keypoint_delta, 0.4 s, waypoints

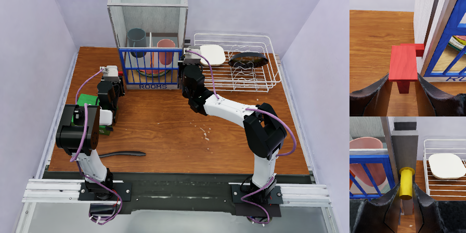R 81 700 655, -3 0 100, 100 0 3, 15. L -229 838 643, -2 17 99, 100 0 2, 32. Camera 934, 4 87 48, 100 -5 0

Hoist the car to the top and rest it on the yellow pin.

R502499486515499500484499500 L500500499495501500504501500
